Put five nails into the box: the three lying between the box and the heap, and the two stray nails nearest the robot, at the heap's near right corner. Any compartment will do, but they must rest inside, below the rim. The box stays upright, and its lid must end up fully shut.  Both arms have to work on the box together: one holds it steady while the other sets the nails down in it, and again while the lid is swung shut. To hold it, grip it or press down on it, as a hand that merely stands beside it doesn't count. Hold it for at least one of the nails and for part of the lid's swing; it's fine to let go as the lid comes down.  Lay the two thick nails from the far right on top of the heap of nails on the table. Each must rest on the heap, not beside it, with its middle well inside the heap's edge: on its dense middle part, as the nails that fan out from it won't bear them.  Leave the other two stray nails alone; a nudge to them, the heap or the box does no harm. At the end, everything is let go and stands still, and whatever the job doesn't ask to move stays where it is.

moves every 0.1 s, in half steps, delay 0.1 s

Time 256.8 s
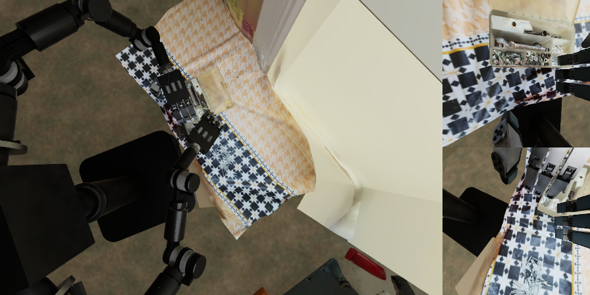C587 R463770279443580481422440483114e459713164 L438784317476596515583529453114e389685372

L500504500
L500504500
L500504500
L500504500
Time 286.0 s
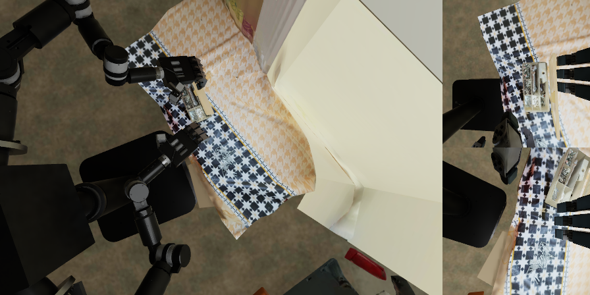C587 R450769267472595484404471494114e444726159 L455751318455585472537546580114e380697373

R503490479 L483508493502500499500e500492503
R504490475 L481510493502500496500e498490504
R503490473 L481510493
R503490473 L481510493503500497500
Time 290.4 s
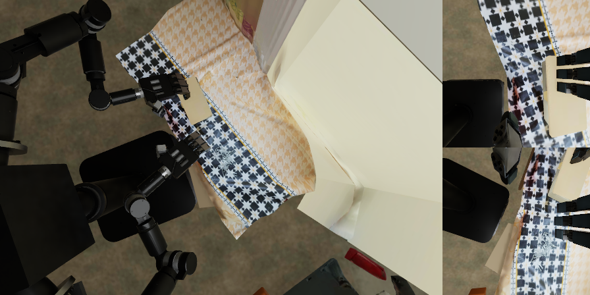C587 R452764257473595484404471494114e449728152 L436776311470593478543534584114e384702367

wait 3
L483460493
L467420487
L449414478
L438418472
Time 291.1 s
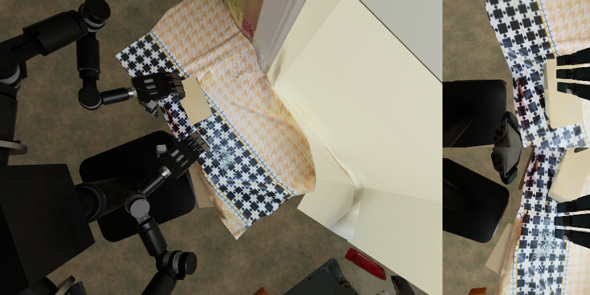C587 R452764257473595484404471494114e449728152 L428764308469592478543535584114e390697364

L464456484
L501476513513504497500e549452462
L501496504
hold
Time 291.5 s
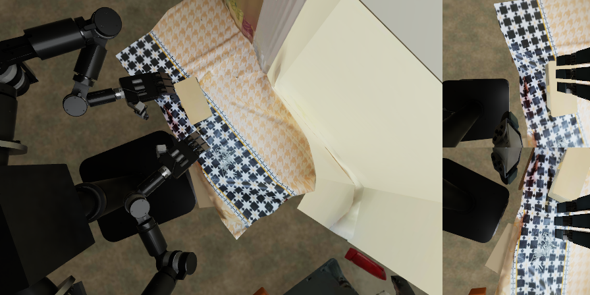C587 R452764257473595484404471494114e450728152 L424758305469592478543534583114e405687355

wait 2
R551532471490514501500e527490495
R676584391476550506500e592464475
R770594316470582505500e635438451
R675544378482552500500e583458467
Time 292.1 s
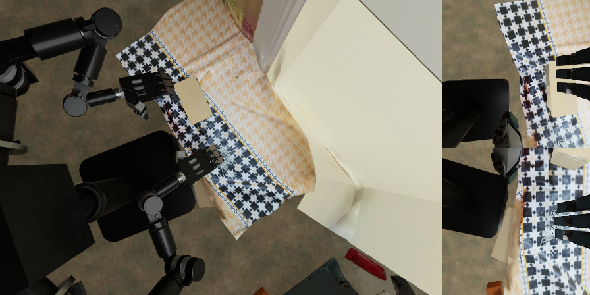C587 R484779235463591482410469531114e461723148 L424758305469592478543534583114e405687355

R603510423490530498500e545472479
R554506458496518501500e526484488
R523502480497506500500
R497498503
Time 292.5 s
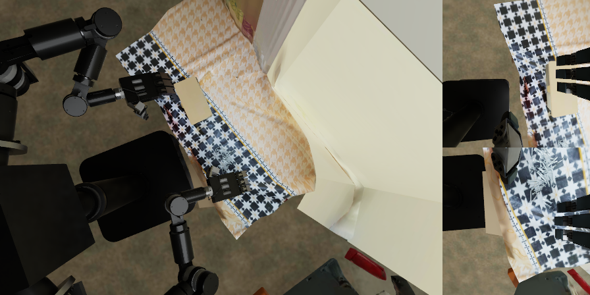C587 R497779225461591484415471544114e472718144 L424758305469592478543534583114e405687355

hold
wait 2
R498502501
R497504503500502500500
R497502503
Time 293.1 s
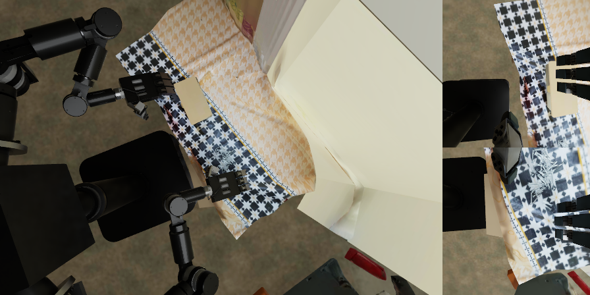C587 R497780225461590484415471544114e472718144 L424758305469592478543534583114e405687355

R496502501500502500500
R497504500
R497504500500504500500
R496504501
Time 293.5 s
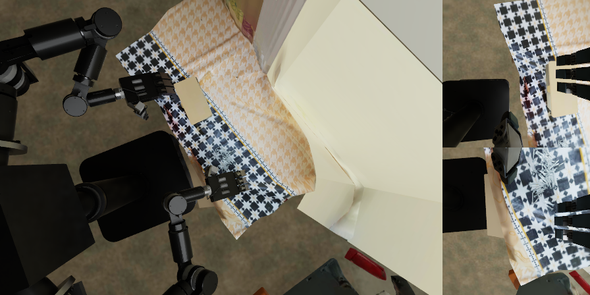C587 R496780225460590484416471545114e471718145 L424758305469592478543534583114e405687355

R497504503
R497504503500502500500
R496504501
R496502501500502500500
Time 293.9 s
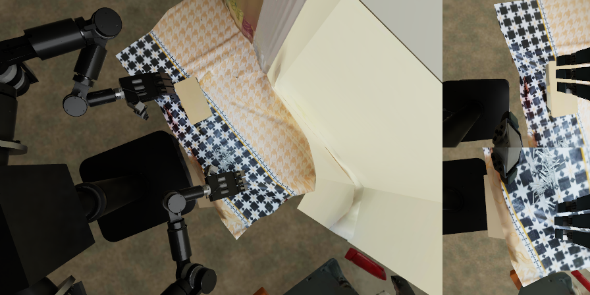C587 R495781226460590485417471547114e469718146 L424758306469592478543534583114e405687355

R498502501
R498504501502502499500
R496504501
R496504501499502498500
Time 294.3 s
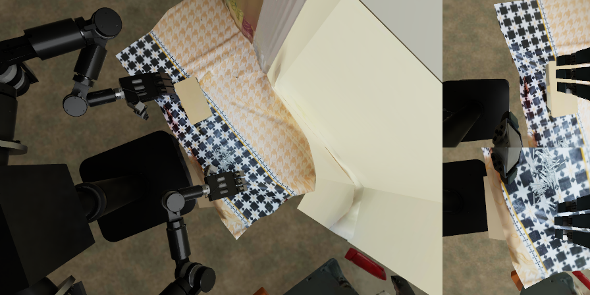C587 R495782226460591486417471548114e469719146 L424758306469592478543534583114e405687355

R497504500
R496504501500502500500
R496504501
R497502503500504500500
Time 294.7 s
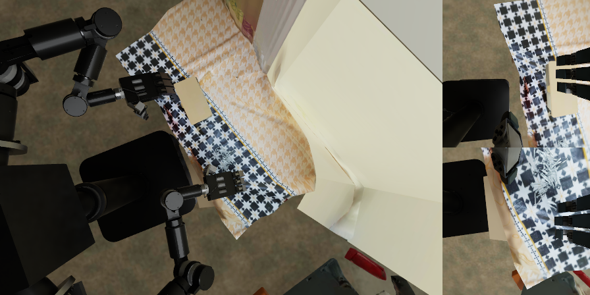C587 R494782226460591487418471549114e467719147 L424758306469592478543534583114e405687355

R498504501
R496504501
R496504501
R497502503500502500500
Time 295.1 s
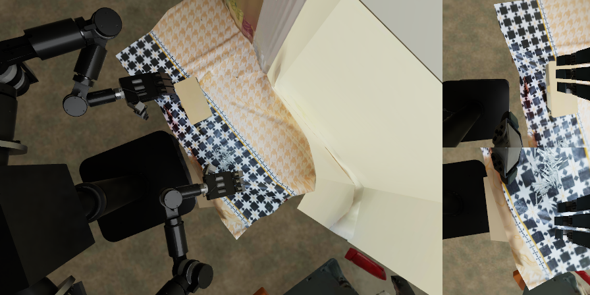C587 R493783227460591487418471550114e466720148 L424758306469592478543534583114e405687355

R497502500
R497504500
R499504498
R497504497
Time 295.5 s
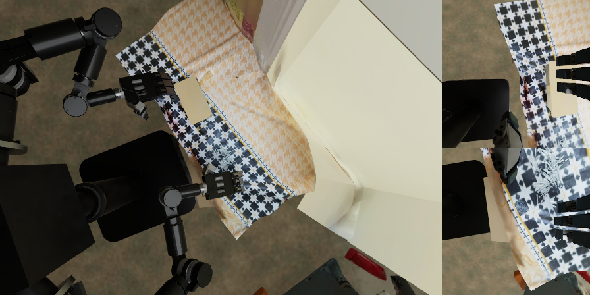C587 R493784227460591487419471551114e465720149 L424758306469592478543534583114e405687355

R499504498
R497504500
R497504500
R499504498
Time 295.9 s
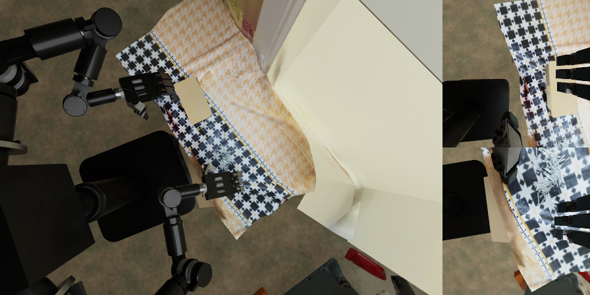C587 R492784226460591488419471551114e465720149 L424758306469592478543534583114e405687355

R497504497
R496504498
R497504500
R499504498
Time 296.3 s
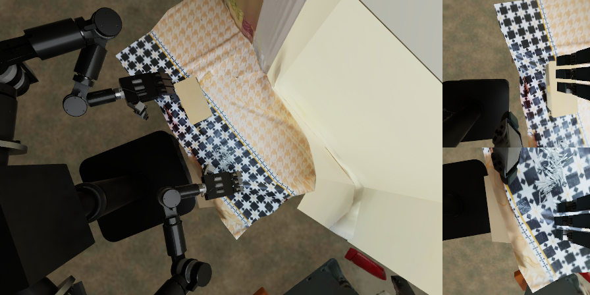C587 R491785226460591488419471551114e465721149 L424758306469592478543534583114e405687355

R497504500
R497504500
R497504500
R497504497
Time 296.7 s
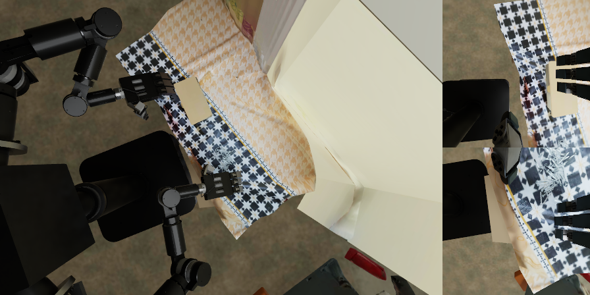C587 R491786226460591488419471551114e464721149 L424758306469592478543534583114e405687355

R497504497
R497504500
R497504500
R500500500
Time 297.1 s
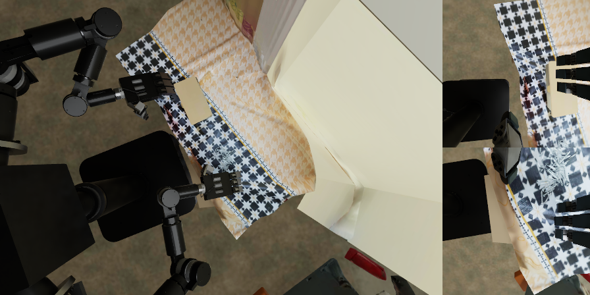C587 R491786226460591488419471551114e464721148 L424758306469592478543534583114e405687355

R500500500
hold
hold
R500502500
R500504500
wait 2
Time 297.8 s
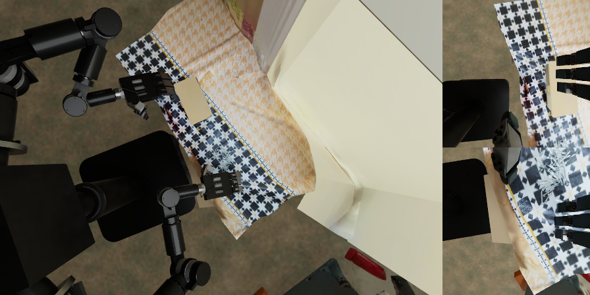C587 R491787226460591488419472551114e464721148 L424758306469592478543534583114e405687355

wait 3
R509502492500498500500
R518502484500494500500
R520502480500494500500
R521502479498494501500
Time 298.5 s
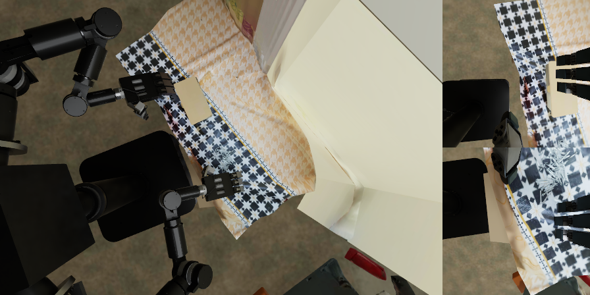C587 R492787225461591488418471549114e466721146 L424758306469592478543534583114e405687355

R521502479498494501500
R525502486500492500500
R529502493500490500500
R530502495500490500500
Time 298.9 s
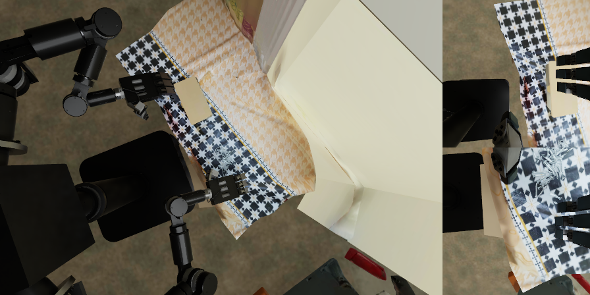C587 R497787222461591485415471544114e471720140 L424758306469592478543534583114e405687355

R517502495
R514500507500496500500
R517500517500494500500
R518500521500492500500
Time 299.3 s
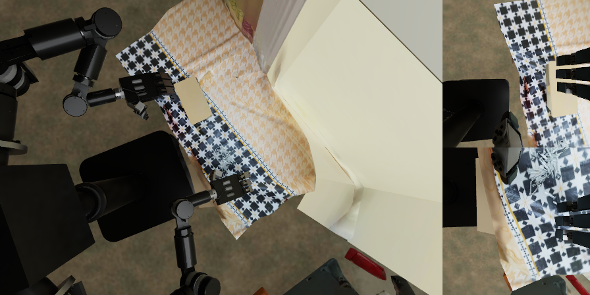C587 R502787222462591482412471539114e474719138 L424758306469592478543534583114e405687355

R516500518500492500500
R512494511
R510488505
R508478503
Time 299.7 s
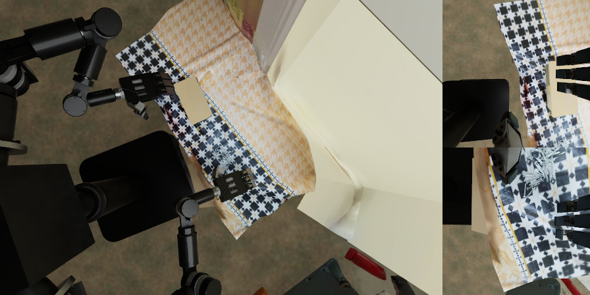C587 R504787225463591481411471536114e475717138 L424758306469592478543534583114e405687355

R507468502
R504444502
R503426500
R501454502
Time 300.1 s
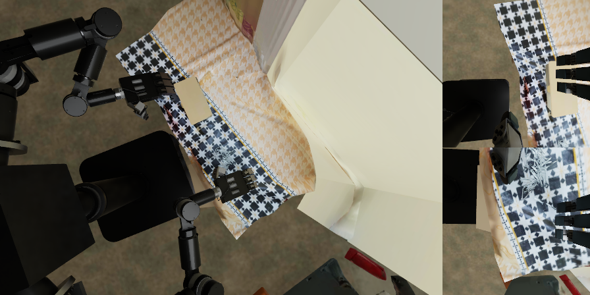C587 R505776225462591480411471536114e477714138 L424758306469592478543534583114e405687355

R500490500
hold
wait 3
R495504504500502503500e499494508
R482516516501504507500e501482526
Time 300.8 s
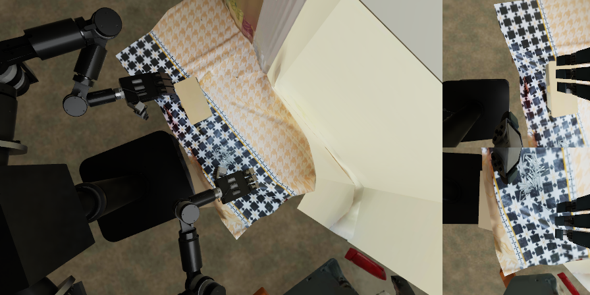C587 R505775225462590481412470537114e479711141 L424758306469592478543534583114e405687355

R470528526501508510500e501468547
R477526528499514508500e500452561
R497514527501520504500e498440568
R521496524504524499500e497434566
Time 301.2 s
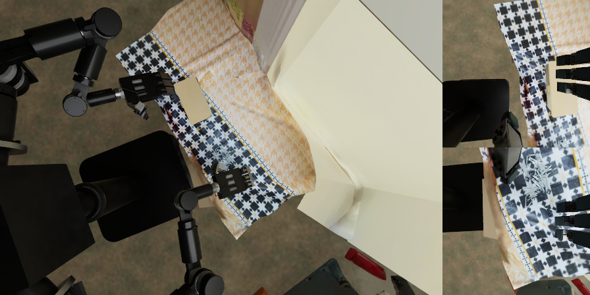C587 R501780230455588486417465544114e479705149 L424758306469592478543534583114e405687355

R541480520508526493500e495436558
R546472516508522491500e494446545
R531476510505512493500e495466528
R511488506e496486511
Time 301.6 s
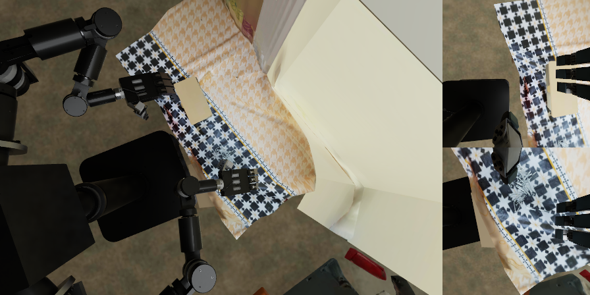C587 R509776233457590498425465556114e478693159 L424758306469592478543534583114e405687355

hold
hold
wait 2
R494512500
R489522499
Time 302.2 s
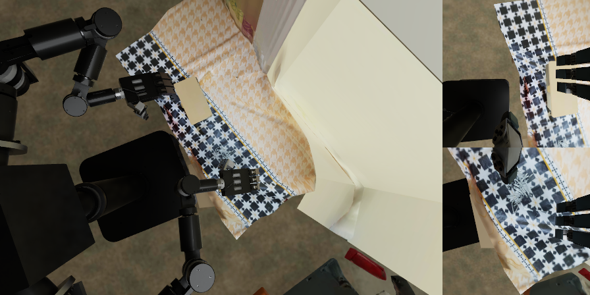C587 R510776234458591499425465556114e478692161 L424758306469592478543534583114e405687355

R486524499
R486524502
R486524502499502498500
R486524502
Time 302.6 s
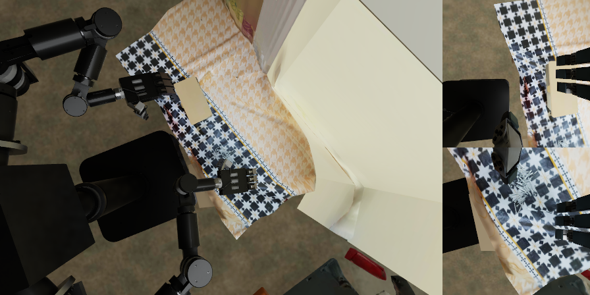C587 R507781234458591499425466557114e476695162 L424758306469592478543534583114e405687355

R489518502
R490520498
R492524497
R490526498
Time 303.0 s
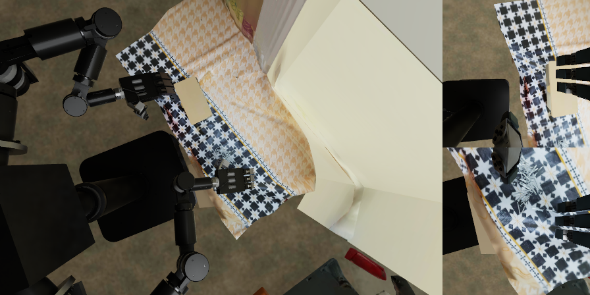C587 R505785234458591499426466557114e473697163 L424758306469592478543534583114e405687355

R493516498
R497504500
hold
R499502487500494500500
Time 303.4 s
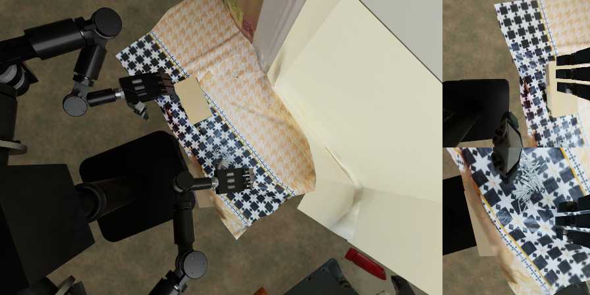C587 R505787234459591499425467557114e472699163 L424758306469592478543534583114e405687355

R497502476500488500500
R500502473498488501500
R499500472498488501500
R500500470500488500500
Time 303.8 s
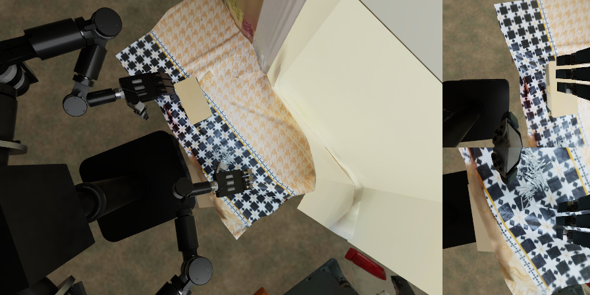C587 R503787231458591496421466550114e477698158 L424758306469592478543534583114e405687355

R502502472500490500500
R502502472500490500500
R502502469499488498500
R502500472497488500500
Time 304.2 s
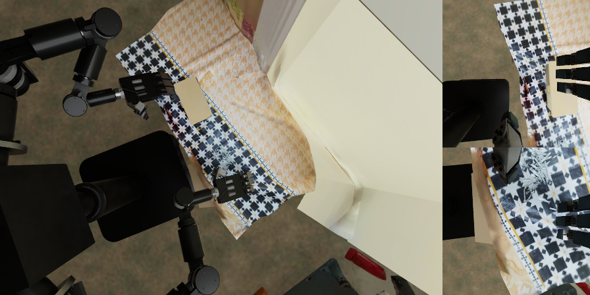C587 R503787225459591493417466543114e483697150 L424758306469592478543534583114e405687355

R502500475498488501500
R502502472500488500500
R502500472500488500500
R503500470499488498500
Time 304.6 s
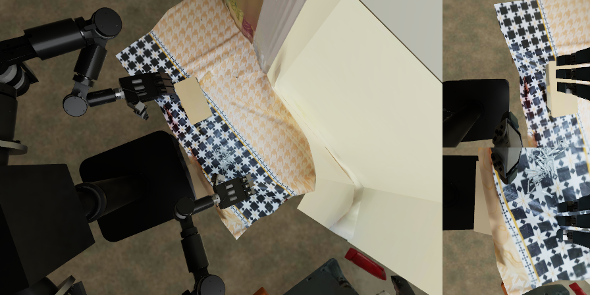C587 R503787219460591489413466536114e487695144 L424758306469592478543534583114e405687355

R503502470499488498500
R503502470500488500500
R503500470500488500500
R503500470498486501500
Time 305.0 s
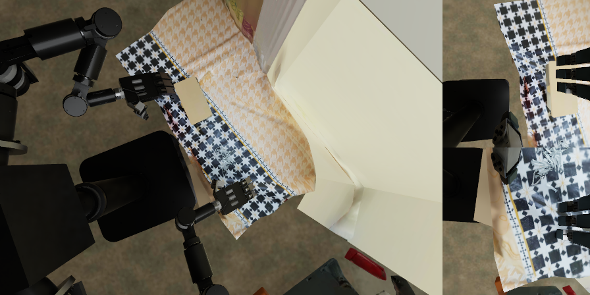C587 R503787213461591486410466527114e491692137 L424758306469592478543534583114e405687355

R503500476498490501500
R503500476499490498500
R503502473499488498500
R505500472500488500500
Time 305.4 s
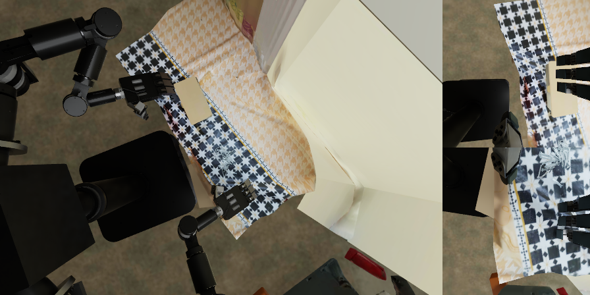C587 R504787208463591481408466518114e494689129 L424758306469592478543534583114e405687355

R505500472500486500500
R505500469500486500500
R504500478500490500500
R504502478500490500500
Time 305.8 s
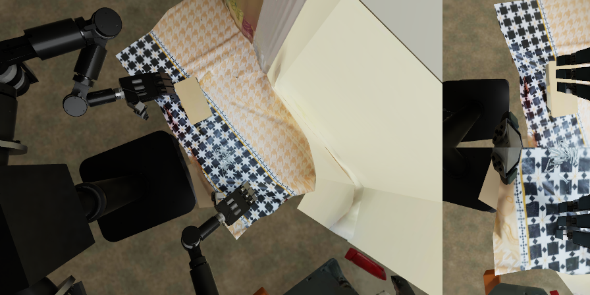C587 R504787203465591478406466510114e496687123 L424758306469592478543534583114e405687355

R504500475500488500500
R506500471499488498500
R506500471499488498500
R506500471500486500500
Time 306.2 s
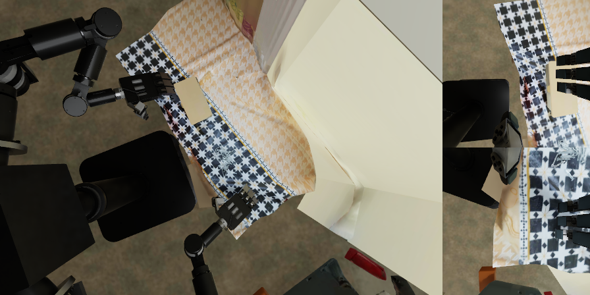C587 R505787197467591475406466502114e498684116 L424758306469592478543534583114e405687355

R506500479500490500500
R506500479500490500500
R504500475500488500500
R506500476499490498500
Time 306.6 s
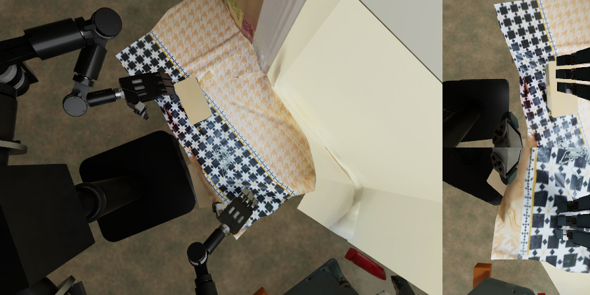C587 R506787192470591472406466492114e498681109 L424758306469592478543534583114e405687355

R506500476499488498500
R506500473500486500500
R506500476500488500500
R507500475498488501500
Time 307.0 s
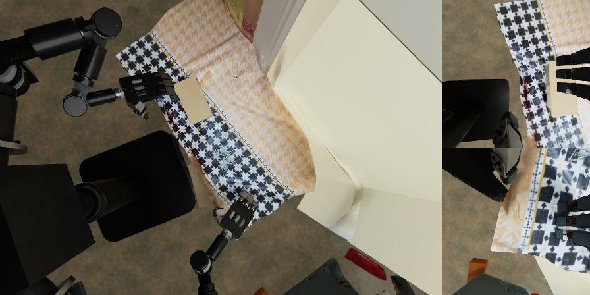C587 R507787187472591470407467485114e499679104 L424758306469592478543534583114e405687355

R509500474500488500500
R507500478499490498500
R507500478499488498500
R507500475500486500500
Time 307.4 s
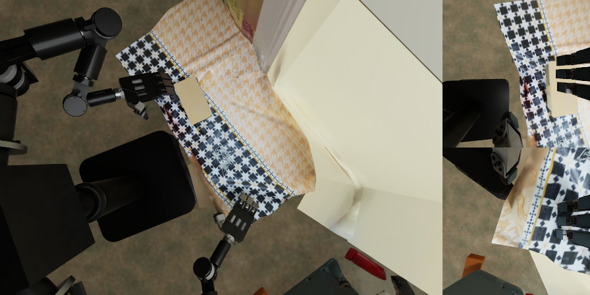C587 R508787182475591467409466475114e498677097 L424758306469592478543534583114e405687355

R507502475500488500500
R506496489
R508488501
R508476503
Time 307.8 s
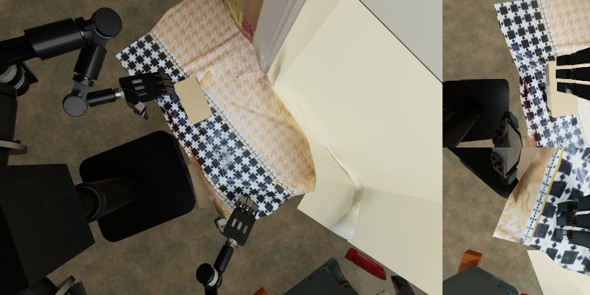C587 R509787179477591465411466471114e497675093 L424758306469592478543534583114e405687355

R507468502
R504462502500502500483
R501460502500502500483
R501458502500500500486
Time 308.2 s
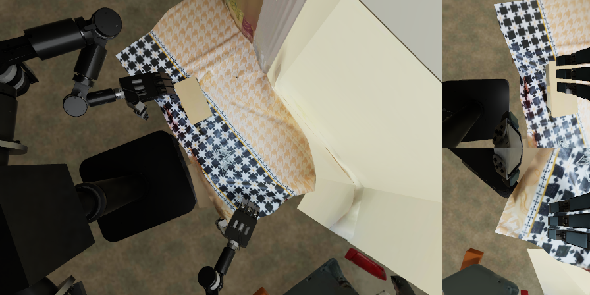C587 R510779179477591465410466472098e497670092 L424758306469592478543534583114e405687355

R503458500500500500483
R500478500
R501494502
hold
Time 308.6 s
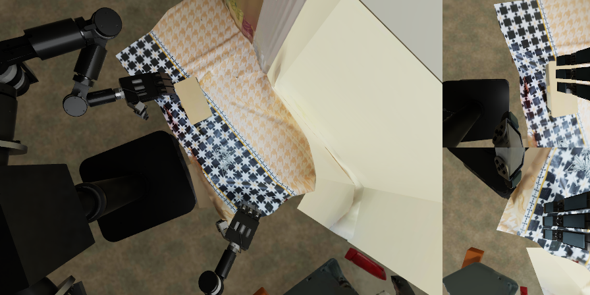C587 R510773179477591465410466471081e497665090 L424758306469592478543534583114e405687355

hold
R500502500e499502498
R499508496497500500500e499506496
R495516491494498502500e498510494
R491522489492498507500e496516493
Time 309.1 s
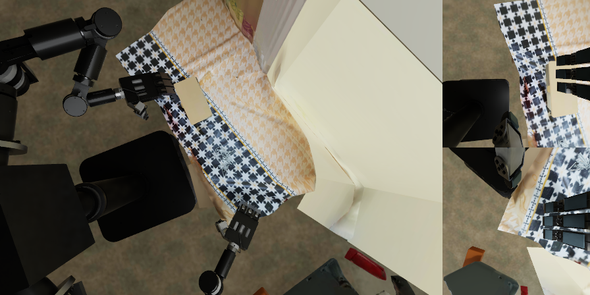C587 R510775178477590462411465471081e497667090 L424758306469592478543534583114e405687355

R488526486491498508500e495520491
R485526489491496508500e494522490
R481522493492496509500e494524490
R480518499496496511500e494526487
